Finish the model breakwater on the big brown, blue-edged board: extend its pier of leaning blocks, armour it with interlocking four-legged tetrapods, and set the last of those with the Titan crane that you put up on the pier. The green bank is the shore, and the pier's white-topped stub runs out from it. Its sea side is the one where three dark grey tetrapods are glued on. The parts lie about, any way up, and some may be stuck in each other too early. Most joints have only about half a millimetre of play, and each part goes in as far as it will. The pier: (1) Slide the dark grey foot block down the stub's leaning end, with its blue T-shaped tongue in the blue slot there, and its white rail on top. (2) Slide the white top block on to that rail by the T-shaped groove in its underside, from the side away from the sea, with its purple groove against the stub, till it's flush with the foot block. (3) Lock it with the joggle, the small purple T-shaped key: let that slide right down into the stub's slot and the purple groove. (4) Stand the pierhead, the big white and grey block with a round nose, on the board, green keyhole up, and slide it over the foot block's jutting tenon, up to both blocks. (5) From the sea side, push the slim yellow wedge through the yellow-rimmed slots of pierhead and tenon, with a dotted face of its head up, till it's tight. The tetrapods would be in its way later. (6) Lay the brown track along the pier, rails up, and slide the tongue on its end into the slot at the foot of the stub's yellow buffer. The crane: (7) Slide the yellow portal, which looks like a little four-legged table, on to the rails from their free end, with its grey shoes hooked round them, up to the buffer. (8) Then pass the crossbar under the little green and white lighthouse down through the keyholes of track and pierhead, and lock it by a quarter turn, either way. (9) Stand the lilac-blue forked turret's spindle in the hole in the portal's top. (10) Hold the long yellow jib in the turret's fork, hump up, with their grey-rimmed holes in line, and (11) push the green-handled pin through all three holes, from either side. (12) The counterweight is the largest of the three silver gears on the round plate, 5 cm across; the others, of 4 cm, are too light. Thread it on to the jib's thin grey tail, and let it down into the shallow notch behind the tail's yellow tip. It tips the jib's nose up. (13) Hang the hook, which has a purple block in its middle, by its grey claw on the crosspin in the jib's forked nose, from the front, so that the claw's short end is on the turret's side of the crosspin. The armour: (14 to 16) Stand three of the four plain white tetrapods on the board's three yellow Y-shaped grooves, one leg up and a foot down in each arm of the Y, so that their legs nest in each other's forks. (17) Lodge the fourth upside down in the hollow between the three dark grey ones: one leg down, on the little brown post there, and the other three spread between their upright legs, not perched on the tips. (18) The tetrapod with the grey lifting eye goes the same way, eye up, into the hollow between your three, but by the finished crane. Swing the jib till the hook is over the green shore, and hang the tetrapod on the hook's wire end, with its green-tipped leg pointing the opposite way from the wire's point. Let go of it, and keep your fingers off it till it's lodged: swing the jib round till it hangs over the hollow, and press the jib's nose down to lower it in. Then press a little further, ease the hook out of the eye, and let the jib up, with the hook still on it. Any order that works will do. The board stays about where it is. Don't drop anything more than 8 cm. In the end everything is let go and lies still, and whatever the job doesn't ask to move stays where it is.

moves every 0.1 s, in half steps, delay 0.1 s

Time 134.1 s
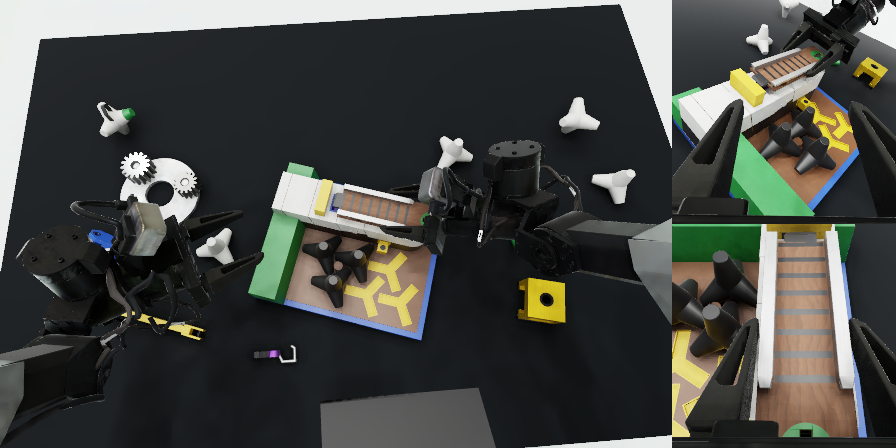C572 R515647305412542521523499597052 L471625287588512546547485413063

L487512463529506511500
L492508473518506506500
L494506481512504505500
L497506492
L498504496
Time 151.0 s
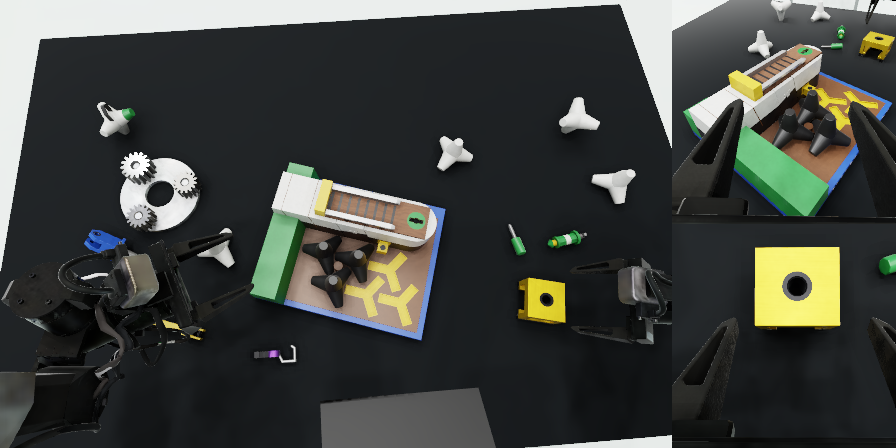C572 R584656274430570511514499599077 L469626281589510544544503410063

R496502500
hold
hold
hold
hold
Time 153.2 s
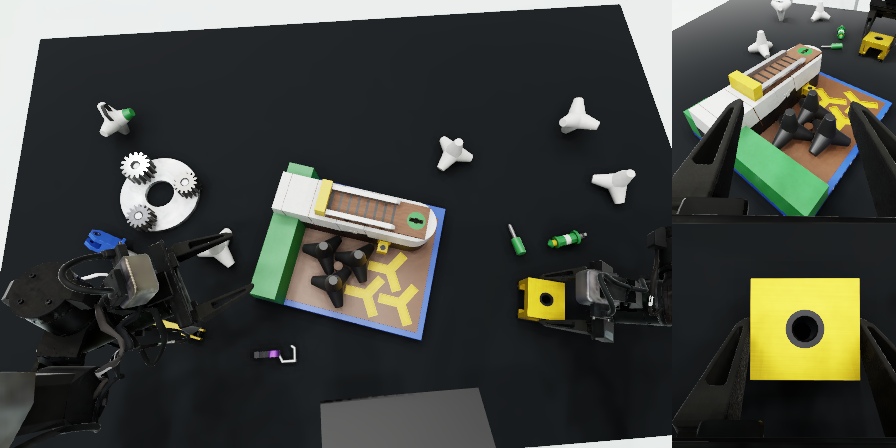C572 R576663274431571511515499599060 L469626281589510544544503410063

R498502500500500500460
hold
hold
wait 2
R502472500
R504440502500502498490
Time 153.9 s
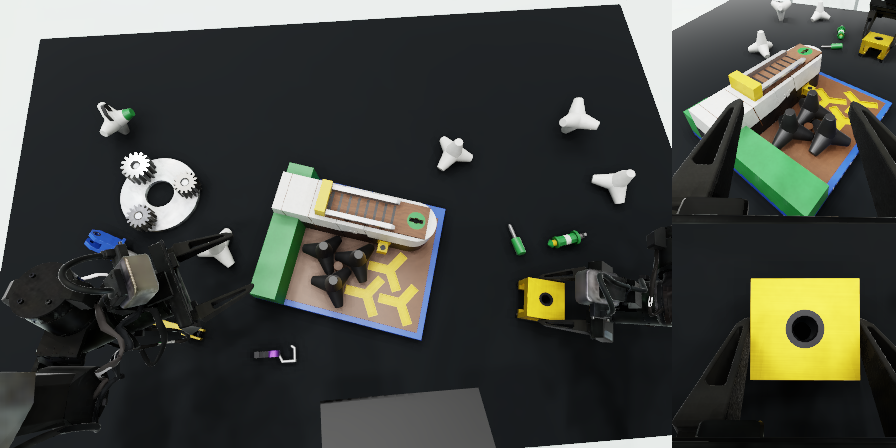C572 R576663273431572509515501599060 L469626281589510544544503410063

R485416529500500496490
R467406555505496494490
R433416574505492494490
R416430581503494492490
R398442579506496499490
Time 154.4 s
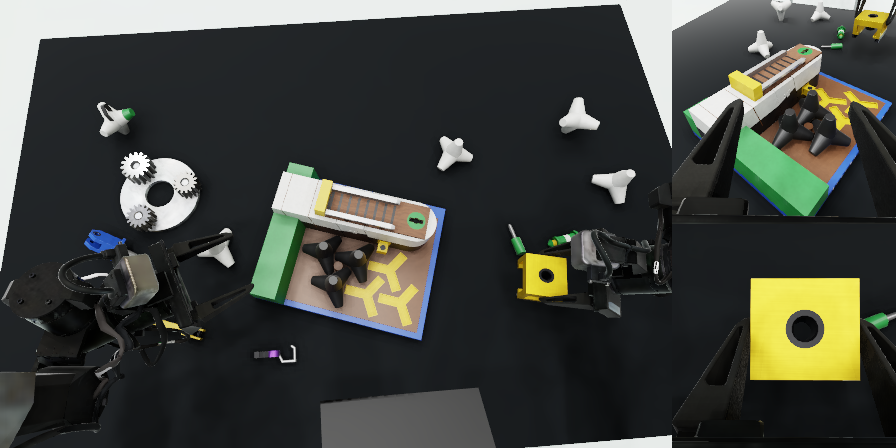C572 R564645287437577506514504599060 L469626281589510544544503410063

R395454573508502501490
R388464560508504505490
R383468556509506509490
R394472543507508511490
R407472532507506511490
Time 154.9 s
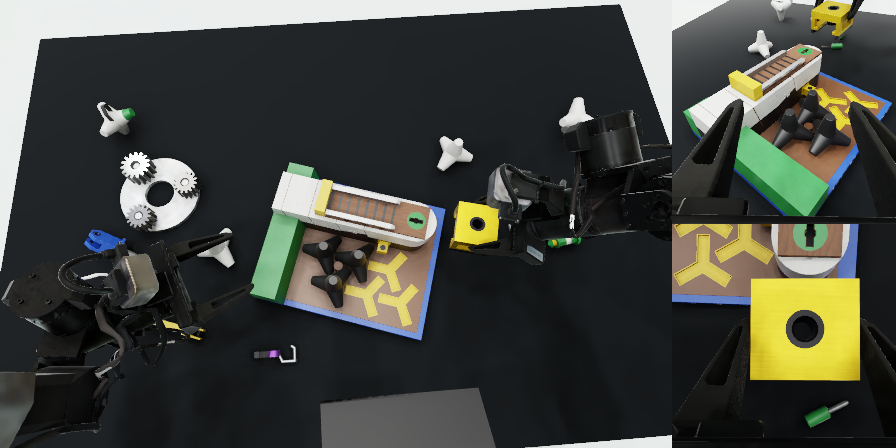C572 R540639299436576513521501598060 L469626281589510544544503410063

R436492520505504509490
R456506516503502508490
R479516510
R488516503
R494504501
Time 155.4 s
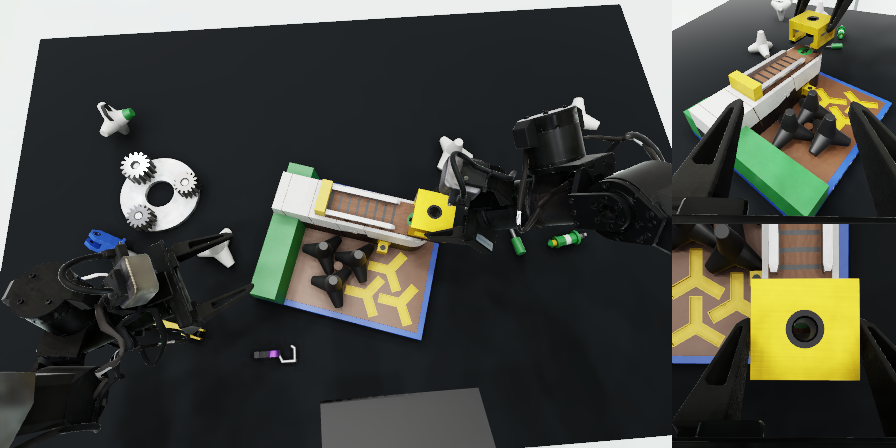C572 R530641301434574515523501597060 L469626281589510544544503410063

R498494504
R498488504
R499488506
R499486506
R498486504
R497488506
R497486506
R497486506
R497486506
R497486506
R497486506
R500488504
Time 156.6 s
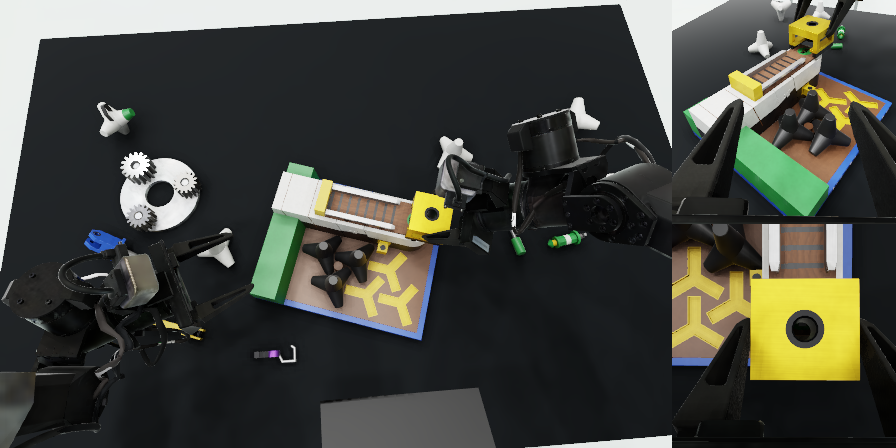C572 R530642301434573515523501597060 L469626281589510544544503410063

R500492502
R500494502
R502494502
R502494502
R500494502
R500494502
R502494502
R502494502
R502494502
R502494502
R502494502
R502494502
hold
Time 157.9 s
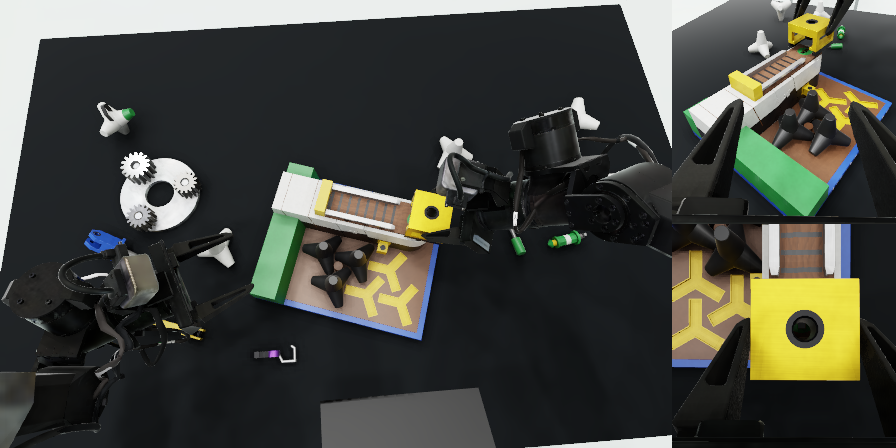C572 R530641301433573515523501597060 L469626281589510544544503410063

hold
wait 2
R500506500
R502512500502500502490
R502512498
R498510498
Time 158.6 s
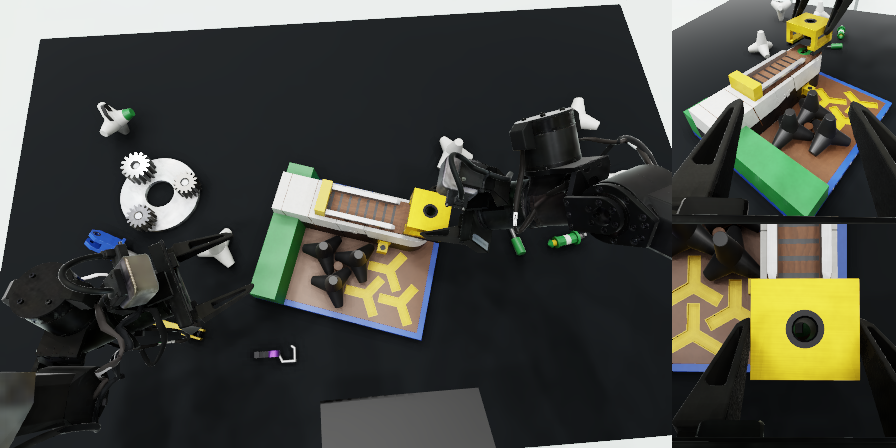C572 R529642302432572516523500597060 L469626281589510544544503410063

R492506501
R490506503
R486508503
R486508501
R488508501
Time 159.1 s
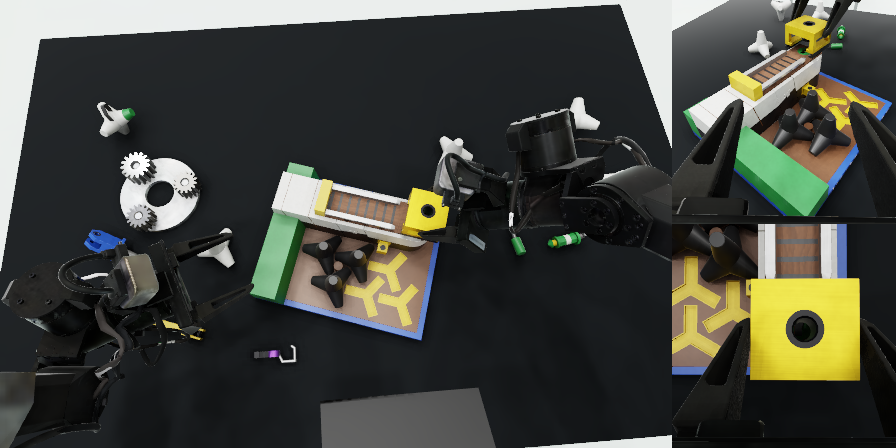C572 R528642302432572517523499597060 L469626281589510544544503410063

R494506501
R496506500
R496506498
R498506498
R498506498
R498506498
R498506498
R498506498
R498506498
R498504498
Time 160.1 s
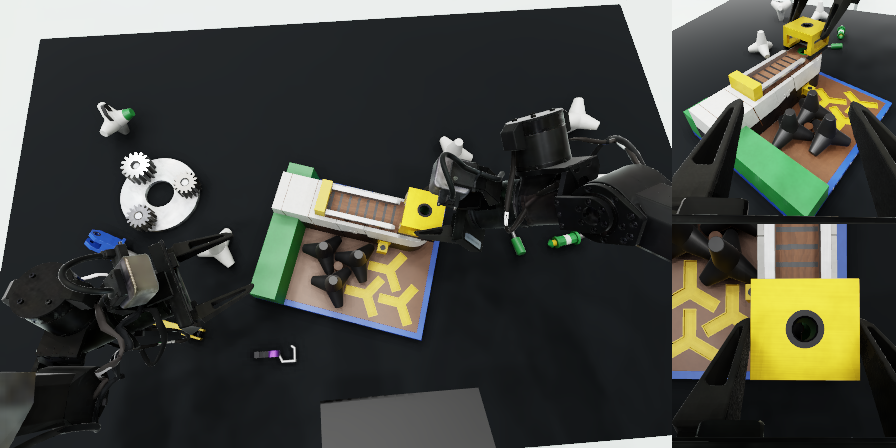C572 R527642303432572517523499597060 L469626281589510544544503410063

hold
hold
R498504498502498500490
R496504498
R498504498
hold
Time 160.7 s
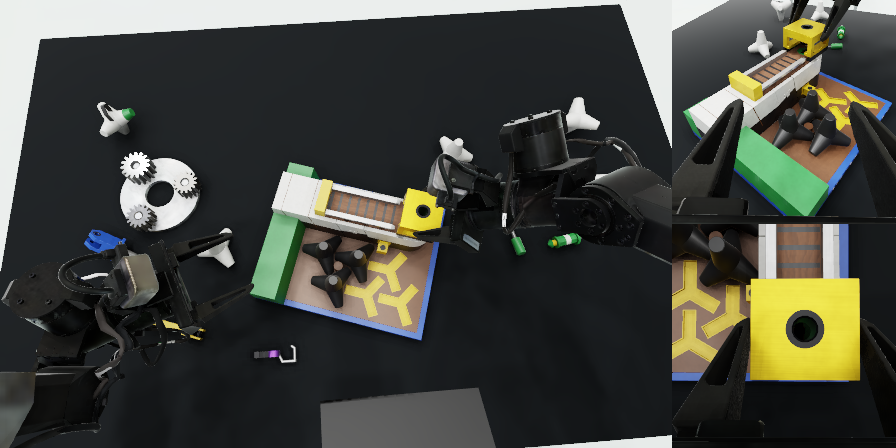C572 R527643302432572517523499597060 L469626281589510544544503410063

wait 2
R498502500
R494502499498498502490
R494500501
R492502501
R490502501
R488500501
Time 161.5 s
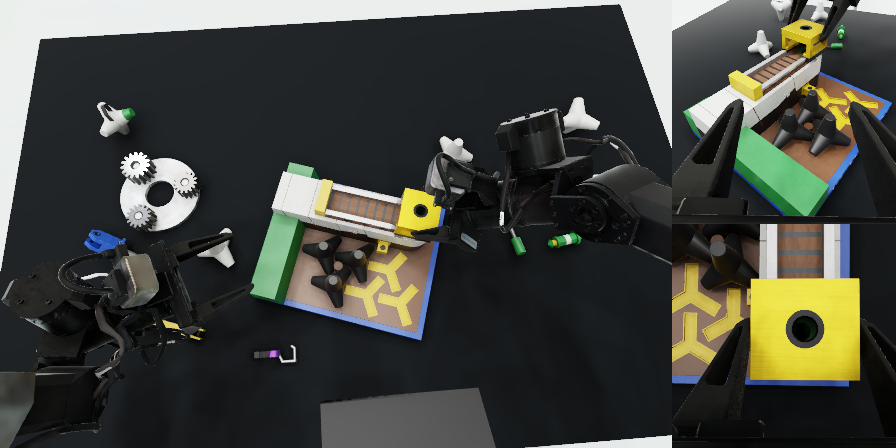C572 R525643303431571516522500598060 L469626281589510544544503410063

R486502503
R484502503
R486502501
R486502501
R486502503
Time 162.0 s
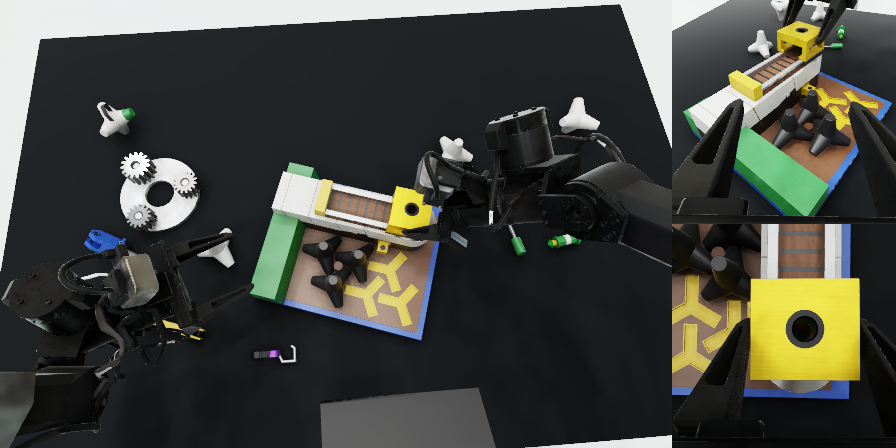C572 R522642303431571516522499598060 L469626281589510544544503410063

R486502503
R488502503
R486502503
R486502503
R486502503
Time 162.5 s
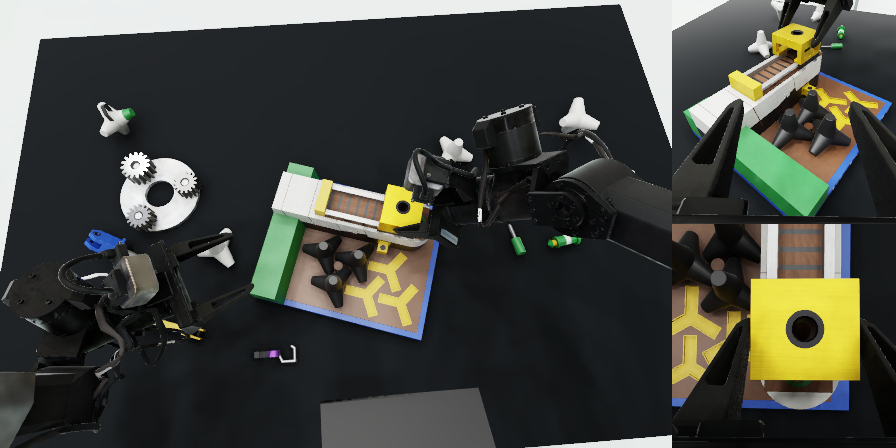C572 R519642304431571516522499598060 L469626281589510544544503410063

R486502503
R488502503
R486502503
R486502503
R486502503
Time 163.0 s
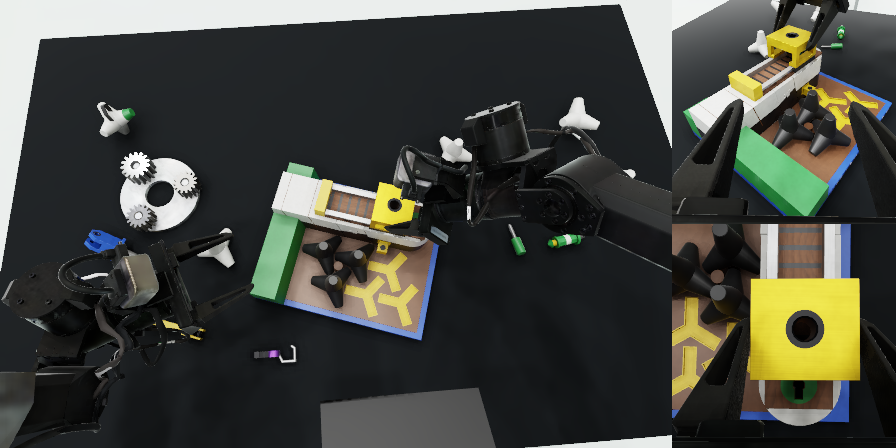C572 R516642305431571516522499598060 L469626281589510544544503410063

R486502503
R486502503
R486502501
R486502501
R486502503
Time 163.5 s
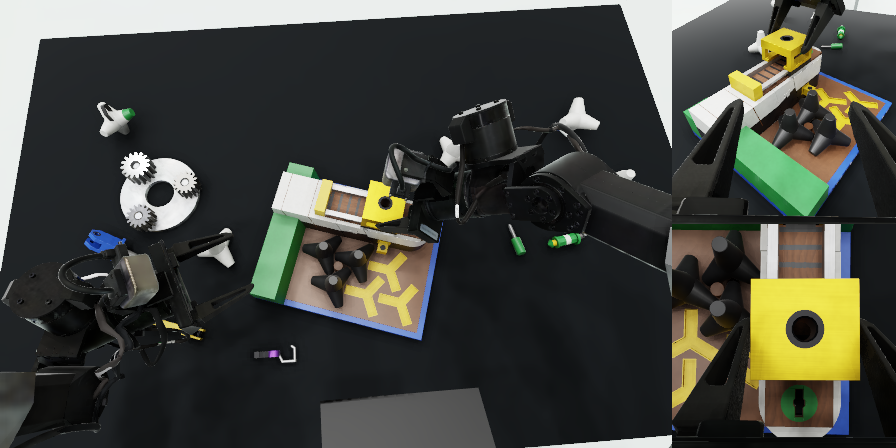C572 R513642306431571516522499598060 L469626281589510544544503410063

R486502503
R486502503
R484502503
R486502503
R486502503
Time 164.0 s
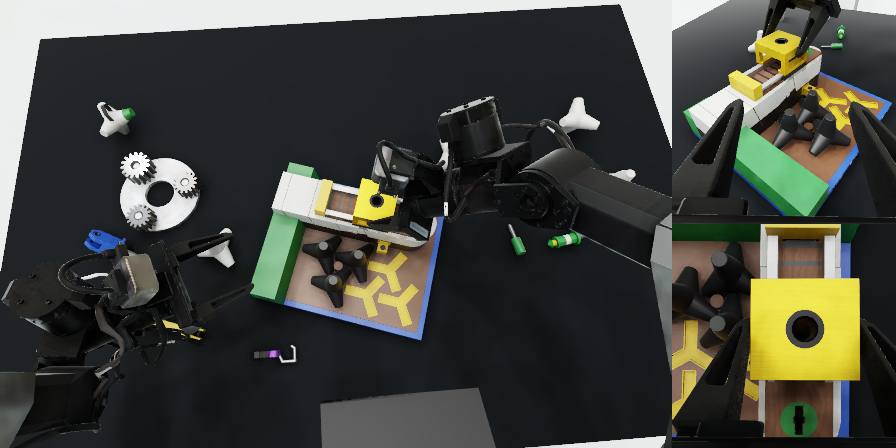C572 R510642306431571516522499598060 L469626281589510544544503410063

R486502503
R486502501
R486502503
R484502503
R486502503
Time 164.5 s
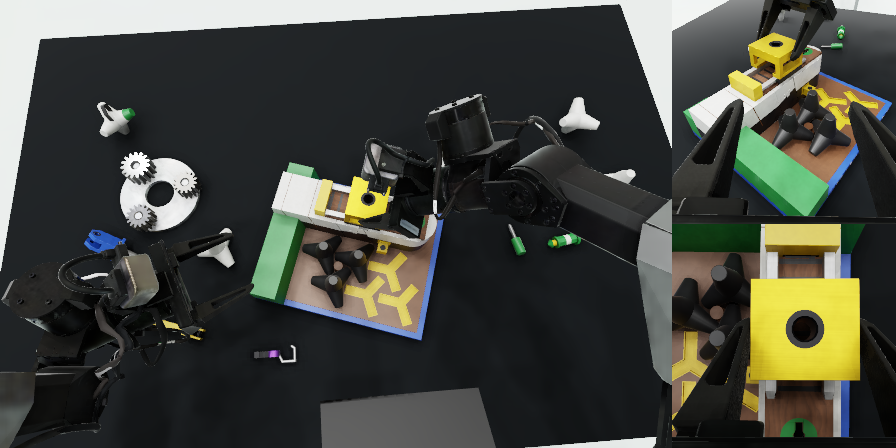C572 R507642307431571516522499598060 L469626281589510544544503410063

R486502501
R486502503
R486502503
R484502503
R484502503
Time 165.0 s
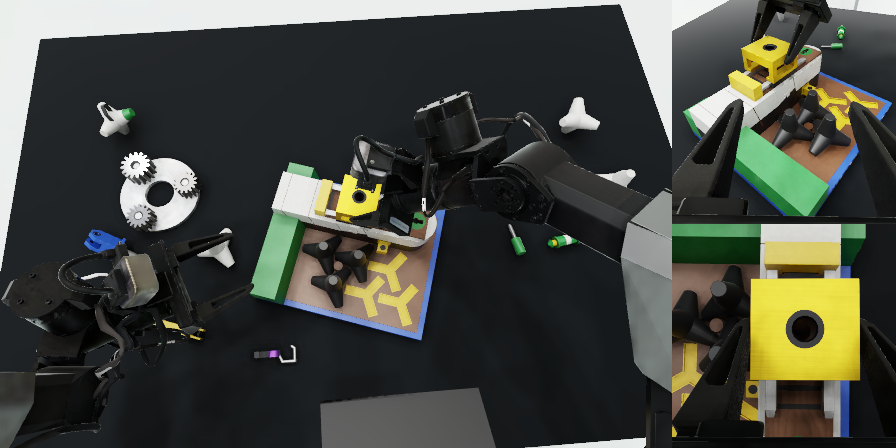C572 R503642308431571516522499598060 L469626281589510544544503410063

R486502501
R486502501
R484502503
R486502503
R488502501
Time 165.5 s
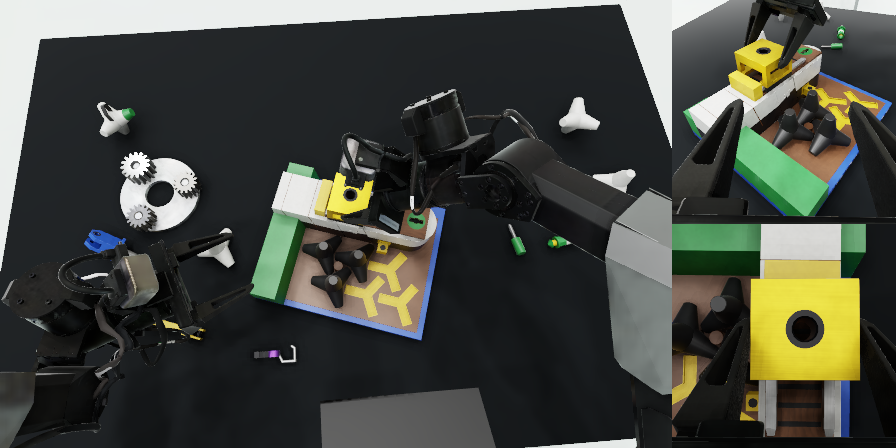C572 R500642309431571516522499598060 L469626281589510544544503410063

R488502501
R488502501
R486502501
R500500500500500500490
hold
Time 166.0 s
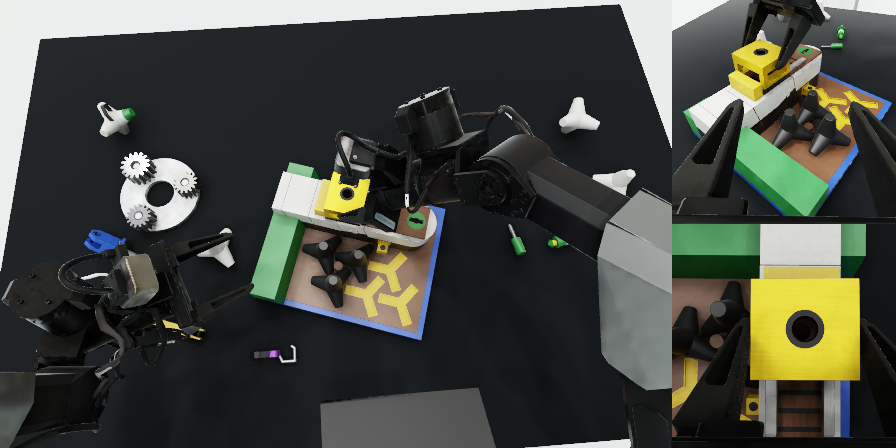C572 R500642309432572515522500598060 L469626281589510544544503410063

hold
hold
hold
R500502500498500500527
R500504502498500500527
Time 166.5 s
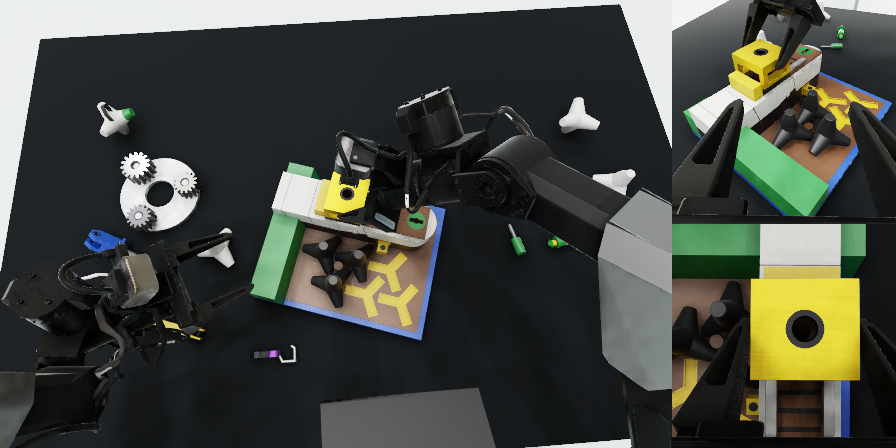C572 R500642309432571515522500598064 L469626281589510544544503410063

R502506502500500498522
R504512498498502496505
R504514496
R505512494
R527490490497500494500
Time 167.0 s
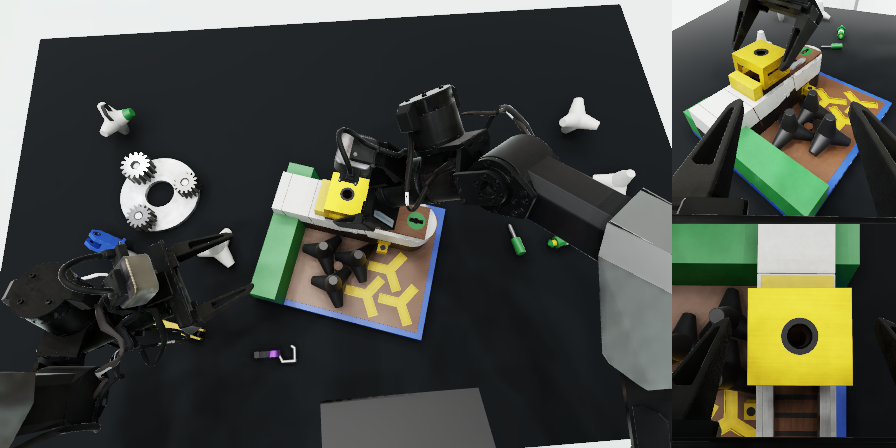C572 R499641310431570516522499597085 L469626281589510544544503410063

R547470486497500494500
R586476484499500470495
R616494480501498446495
R629502473500494436488
R631500470500492434490
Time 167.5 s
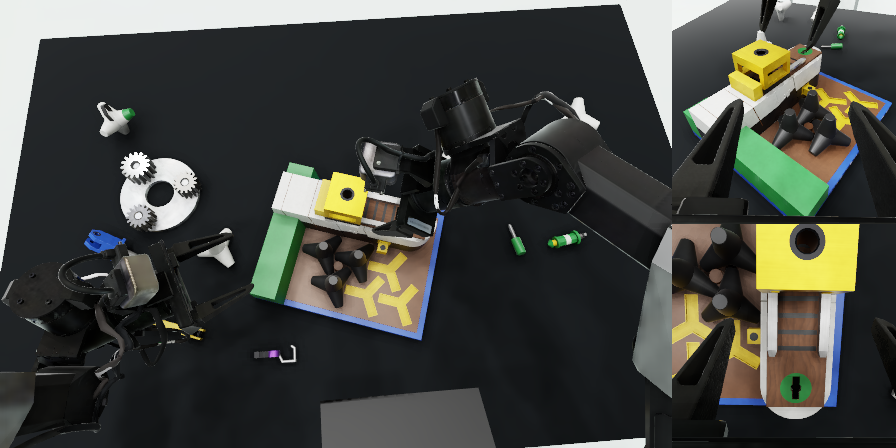C572 R519639304456588514518494598077 L469626281589510544544503410063

R633496472500488434485
R631492472500484436489
R630510488499482440485
R628530502499482440489
R630548508497484442484
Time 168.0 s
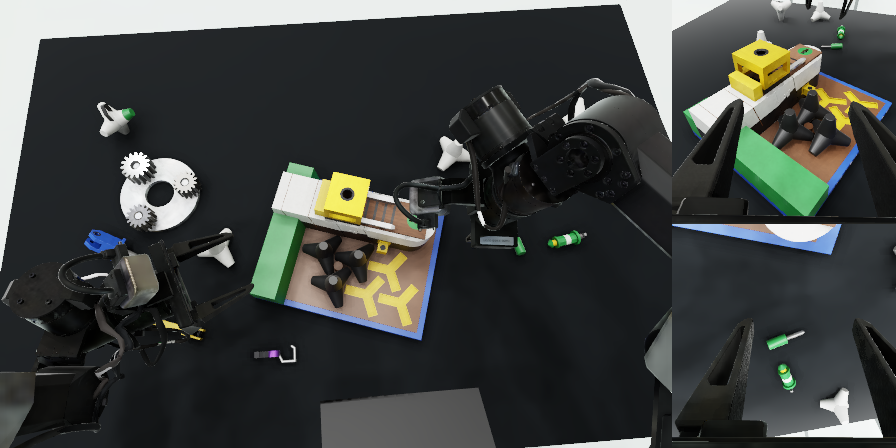C572 R550641301506599515498485599053 L469626281589510544544503410063

R624558503495484445489
R625556495491486449486
R624550483488486451491
R610540480488488457495
R597532475487490463500
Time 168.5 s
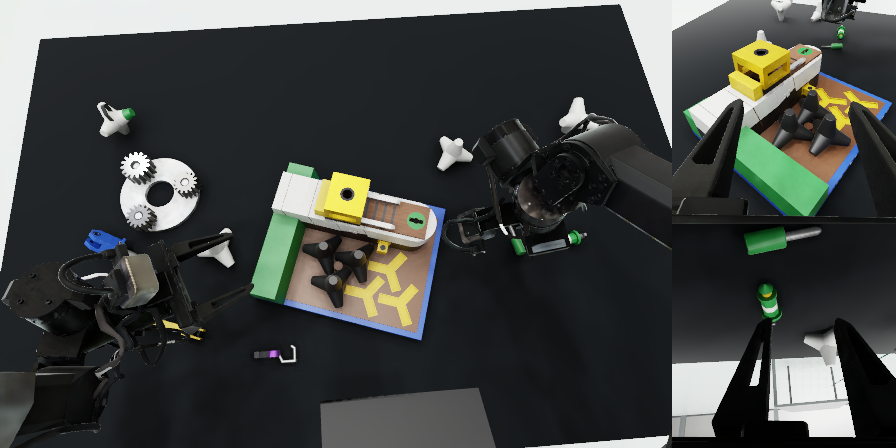C572 R581655301547587514478497597034 L469626281589510544544503410063

R570530482490494477500
R549532488493498487500
R533524495497500494500
R523518494
R515508493
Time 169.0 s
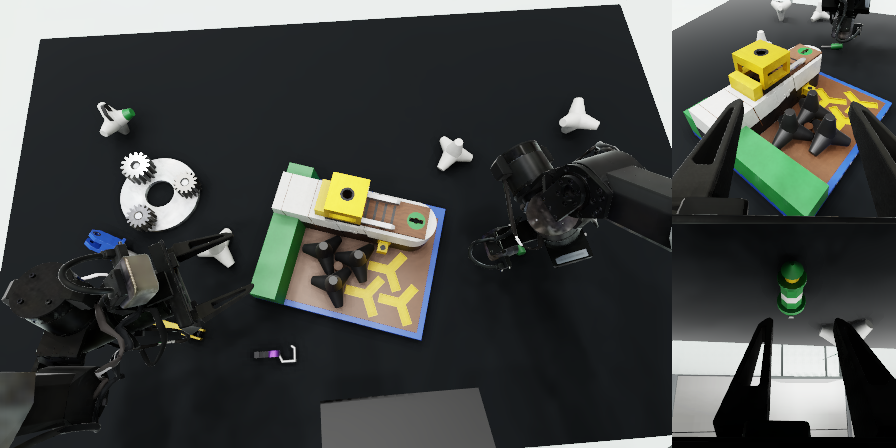C572 R589660300552584513476500597034 L469626281589510544544503410063

R511502493
R509498495
R509498495
R509498495
R509500495
R509500495
R509498495
R509498495
R509498495
R509500495
R509500495
R506500497
R506500497
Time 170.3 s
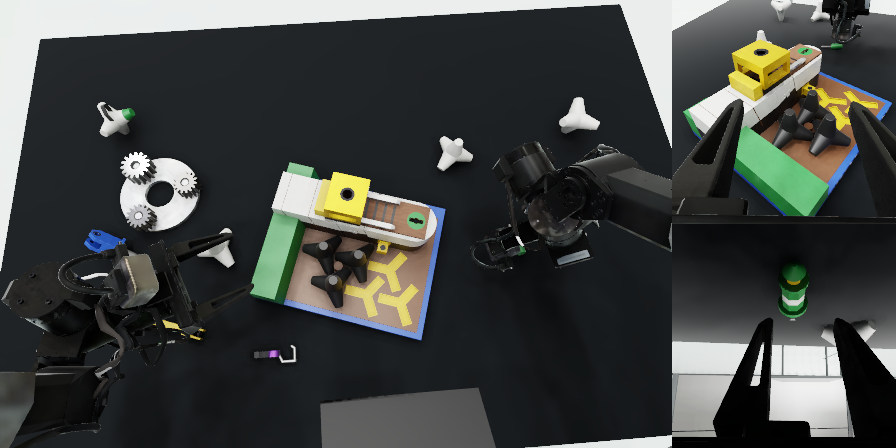C572 R589661300553584513476500597034 L469626281589510544544503410063

R506500497
R504500496
R505500494
R504500496
R504500496
R504500496
R504500496
R504500496
R504500496
R504500496
R505500494
R518514496
R531528495496498496500
R535534495496500496500
R527532494
R520526496
R516522495
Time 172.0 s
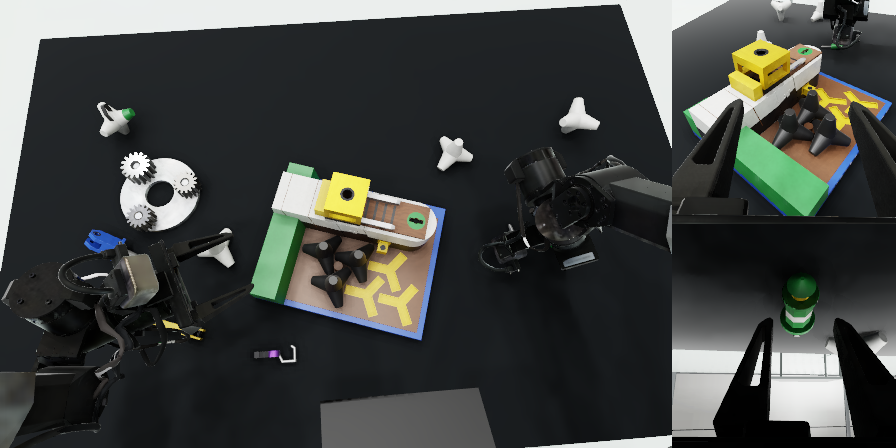C572 R595667301553584513475500597034 L469626281589510544544503410063

R510516495
R507510493
R505506492496500498466
R505504494496500498466
R505504494496500498481
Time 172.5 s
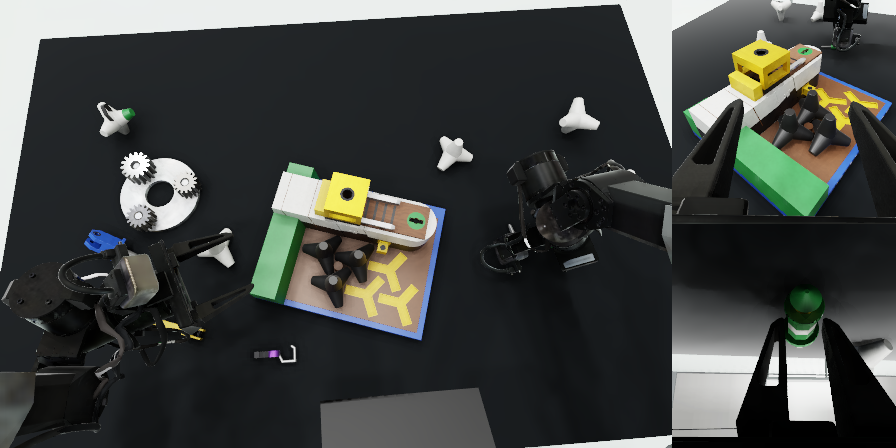C572 R595668301553584513475501597015 L469626281589510544544503410063

R505504494496500498486
R504504496496500498486
R504504496496500498486
R505504494
R505504494
R505504494
R505504494
R505504494
R504504496
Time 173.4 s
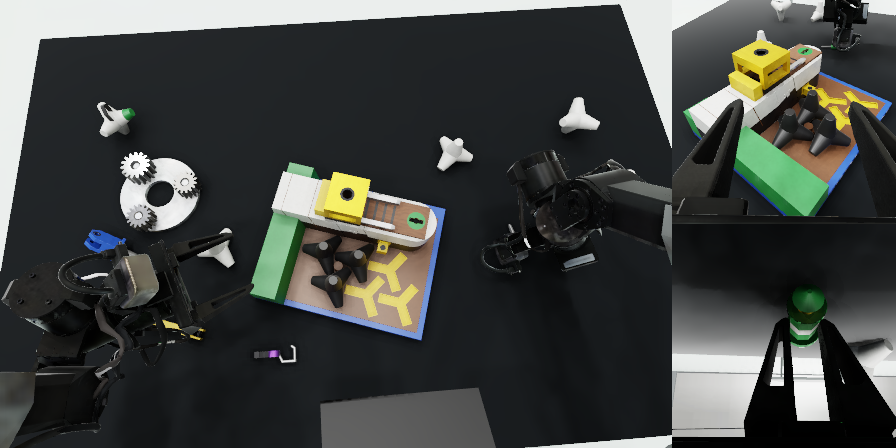C572 R596668301553584513475501597015 L469626281589510544544503410063

R502504496
R502504498
R502504498
R502504498
R502504498
R502504498
R502504498
R502504498
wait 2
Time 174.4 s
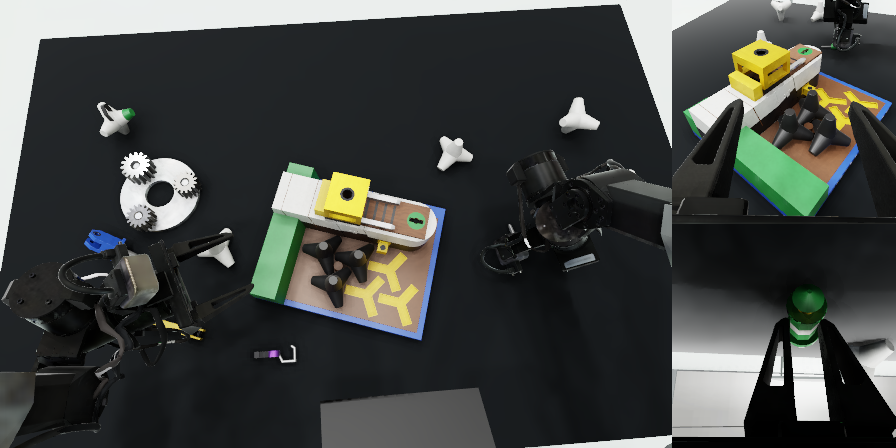C572 R596668301554583512475502597015 L469626281589510544544503410063

R498470502502502502490
R493438505
R455434514517512532490
R418442519531522559490
R396438517532524571490
R390432516529526575490
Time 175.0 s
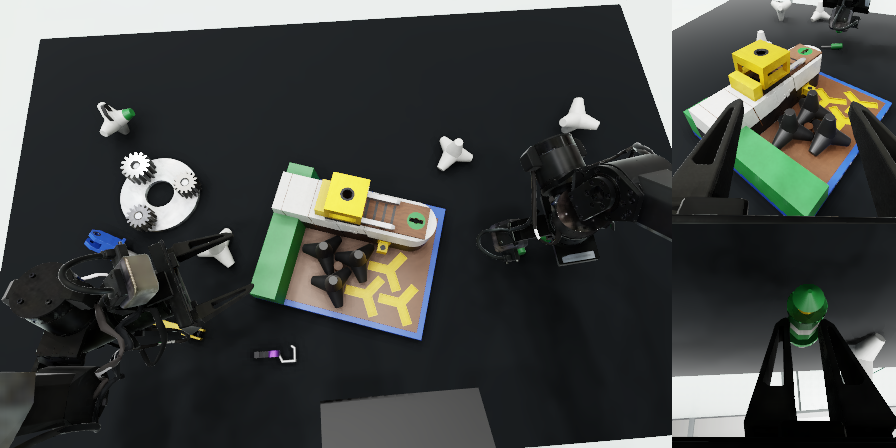C572 R580658302520597516495485599015 L469626281589510544544503410063

R384426514523522578490
R385422510519518578490
R381434511513516577490
R374446515511512579490
R375456509505504579490
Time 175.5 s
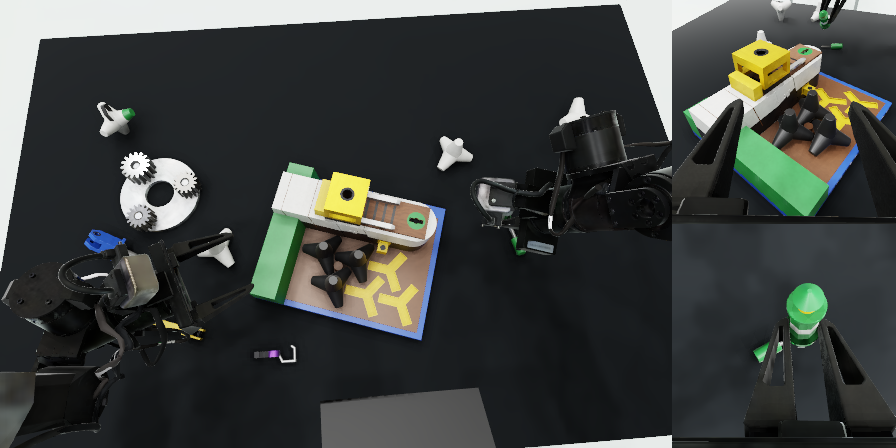C572 R552646305461588527523480595015 L469626281589510544544503410063

R377462501499498578490
R398462493496494568490
R417466484493490558490
R447486483494492540490
R469506487498494524490
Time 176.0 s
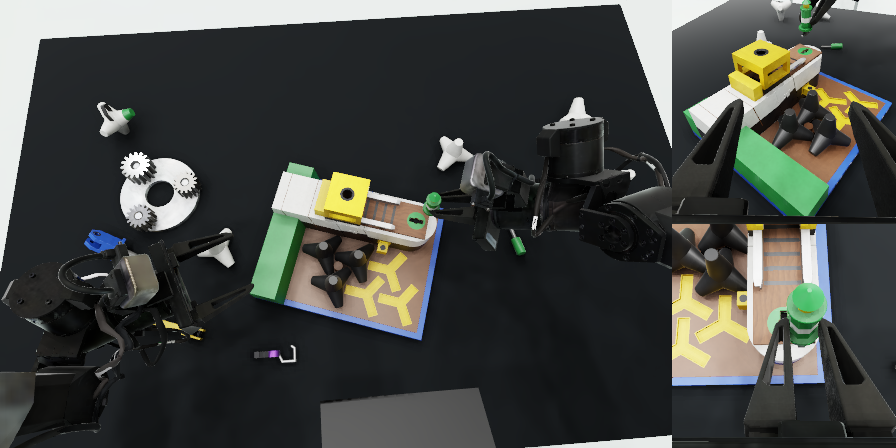C572 R529639304419555522525498597015 L469626281589510544544503410063

R485514491499496510490
R494514495
R496502498
R496496498
R496492498
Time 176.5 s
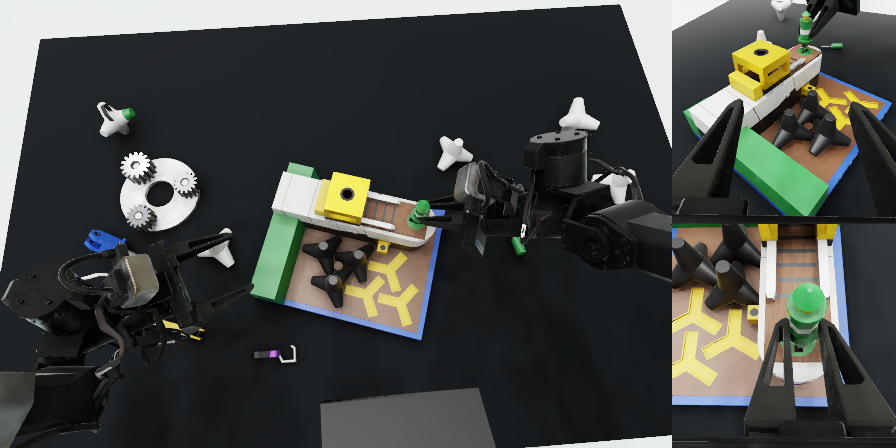C572 R527643303417552520523501597015 L469626281589510544544503410063

R496490498
R496490498
R498490500
R498490500
R496490498
R496488498
R496488500
R498490500
R498490500
R496488498
R496488498
R496488500
R496488500
R498488500
R498490498
R496488498
R496488500
R496488500
R496488500
R498490498
R498490498
R496488500
R496492498502500504490
R498498496503502506490
R498498496
R498494496
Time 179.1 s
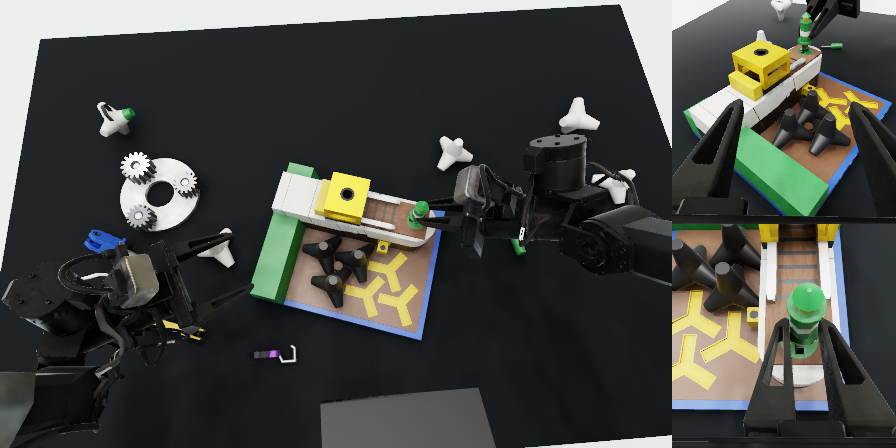C572 R527644302416550520523500597015 L469626281589510544544503410063

R498488500
R498488500
R498490500
R498492500
R498492498
R498494498
